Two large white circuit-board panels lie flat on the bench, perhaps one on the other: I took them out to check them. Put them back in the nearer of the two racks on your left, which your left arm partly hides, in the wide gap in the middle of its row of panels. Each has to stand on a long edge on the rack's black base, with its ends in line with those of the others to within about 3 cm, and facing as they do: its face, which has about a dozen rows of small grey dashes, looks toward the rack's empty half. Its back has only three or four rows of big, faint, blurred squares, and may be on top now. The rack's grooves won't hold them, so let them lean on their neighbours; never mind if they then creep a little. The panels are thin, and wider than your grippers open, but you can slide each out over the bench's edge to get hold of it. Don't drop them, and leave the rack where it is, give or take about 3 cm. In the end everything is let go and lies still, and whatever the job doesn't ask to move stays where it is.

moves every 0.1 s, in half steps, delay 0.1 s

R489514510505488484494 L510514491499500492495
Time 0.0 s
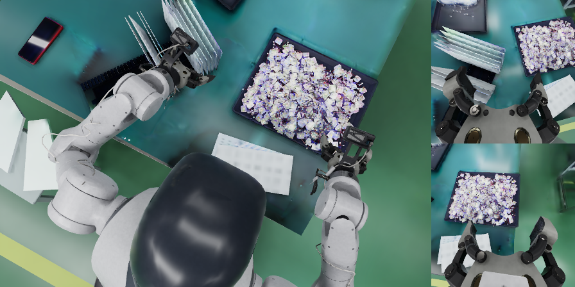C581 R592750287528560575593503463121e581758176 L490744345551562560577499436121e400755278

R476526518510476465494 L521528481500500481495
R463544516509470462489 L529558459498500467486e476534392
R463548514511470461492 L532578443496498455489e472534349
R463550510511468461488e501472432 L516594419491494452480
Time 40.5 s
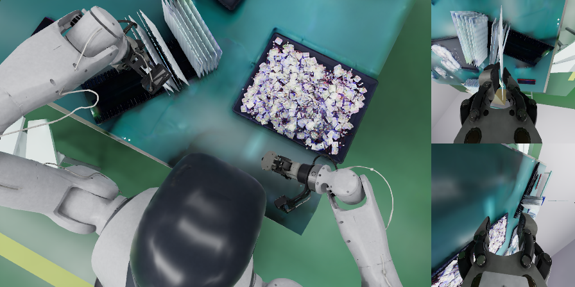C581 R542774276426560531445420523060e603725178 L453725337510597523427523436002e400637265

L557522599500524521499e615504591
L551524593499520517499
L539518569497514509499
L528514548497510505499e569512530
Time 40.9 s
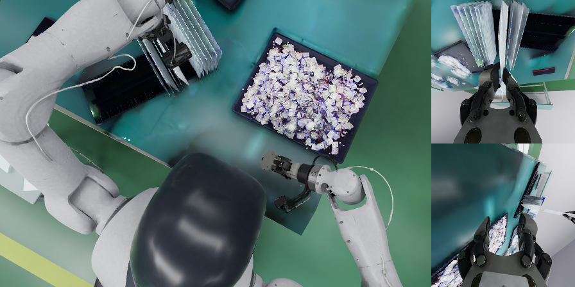C581 R542774276426560531445420523060e603725178 L464729358500598522414511451002e421638283

L514506525e549500507
L498500513
L497496505
L499496504
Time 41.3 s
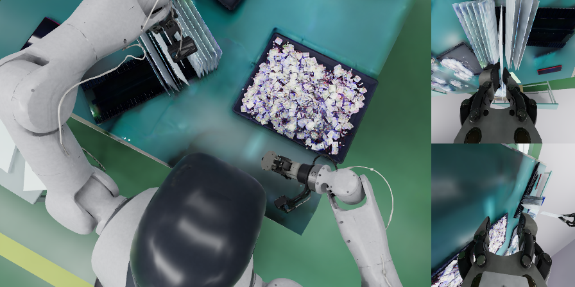C581 R542774276426560531445420523060e603725178 L466730360499598521412510453002e427640287

L499496503
L499496503
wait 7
L503520501
L505542503
L506570498e538510513
L507580496e545512517
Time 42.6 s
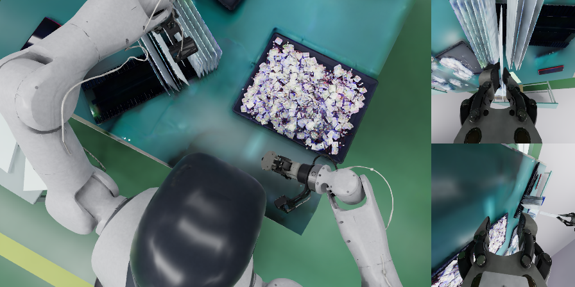C581 R542774276426560531445420523060e603725178 L467736362501597523413512453002e429641288

L497584499
L501586497
L505588496
L507586496
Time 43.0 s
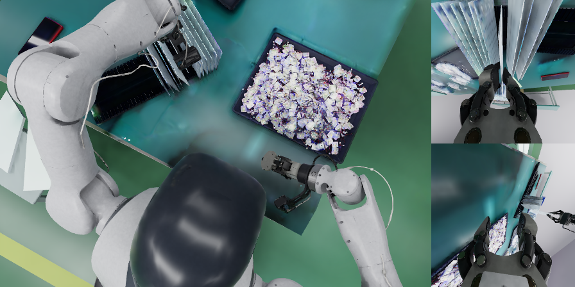C581 R542774276426560531445420523060e603725178 L467750363499597523413511453002e435645292

L504578494e524532530
L504570494e521530527
L501550497
L501534497
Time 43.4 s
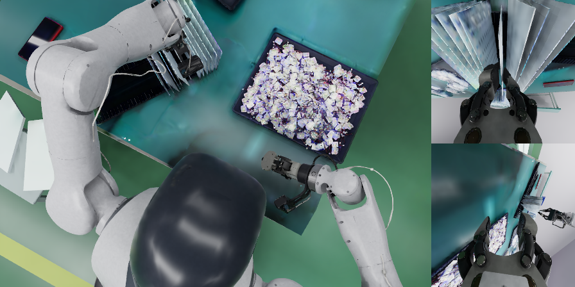C581 R542774276426560531445420523060e603725178 L468766363499598522412509453002e439651298

L504520499
L504516499
L504510499
L502506499
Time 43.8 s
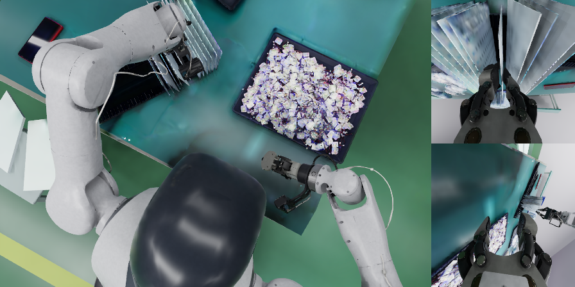C581 R542774276426560531445420523060e603725178 L469768363499598522412510453002e439652300

L501504497
L501504497
L501504497
L501504497
L501502497
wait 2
L501502497500500500514
L501502497500500500510
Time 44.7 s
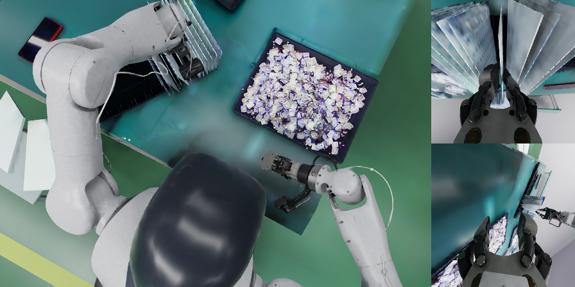C581 R542774276426560531445420523060e603725178 L469768363499598522412510453004e440653300

L500500500500500500507
hold
hold
hold
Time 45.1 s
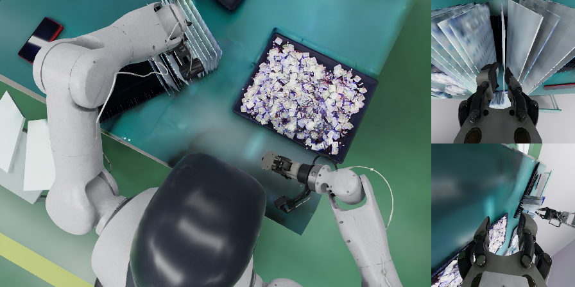C581 R542774276426560531445420523060e603725178 L469768363499598522412510453012e439652299

L495492497
L490484495
L487476494
L486474494
L480464492
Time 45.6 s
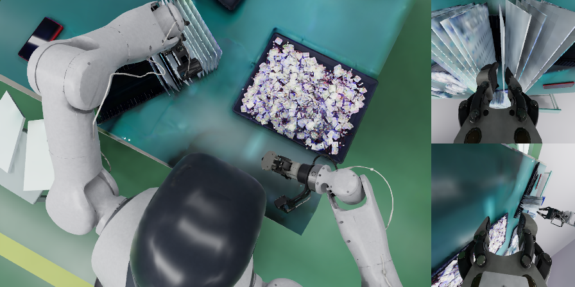C581 R542774276426560531445420523060e603725178 L467765362499598522412510453012e437649297

L477454488
L481438485500500500509
L484426482500500500509
L488420483502500499515
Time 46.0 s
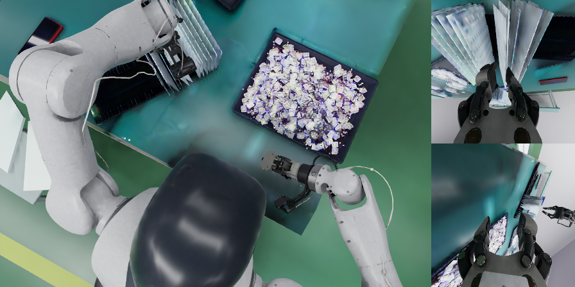C581 R542774276426560531445420523060e603725178 L463754358499598521412509453020e433644291

L488420483502500499510
L493450490503500501506
L497482499
hold
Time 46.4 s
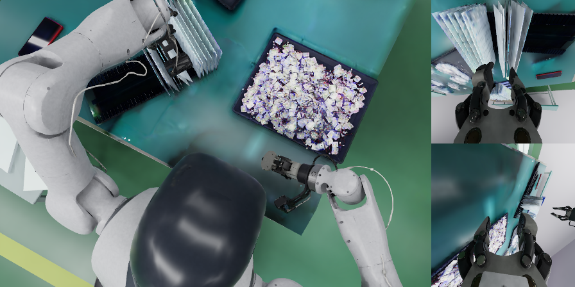C581 R542774276426560531445420523060e603725178 L462744356499598522412510453030e430639285

hold
hold
hold
hold
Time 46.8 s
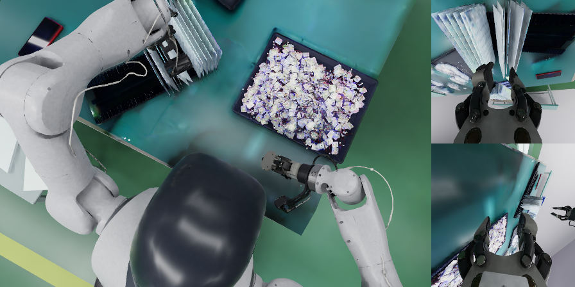C581 R542774276426560531445420523060e603725178 L462744356499598522412510453030e430639285

hold
hold
hold
hold
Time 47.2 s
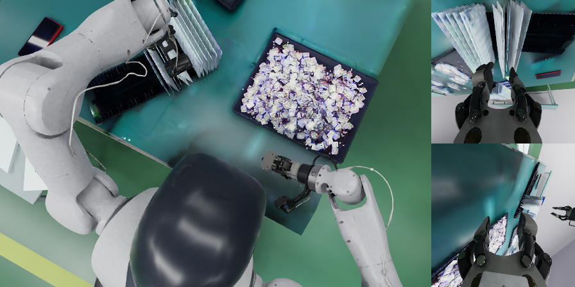C581 R542774276426560531445420523060e603725178 L462744356499598522412509453030e430639285

hold
hold
hold
hold
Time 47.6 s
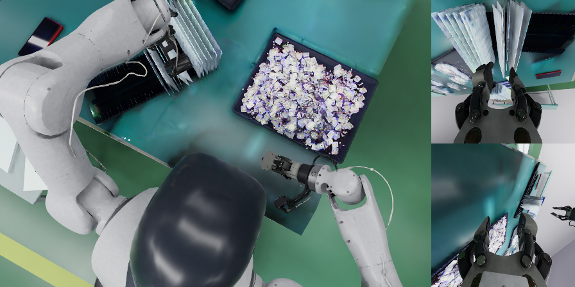C581 R542774276426560531445420523060e603725178 L462744356499598522412509453030e430639285

done
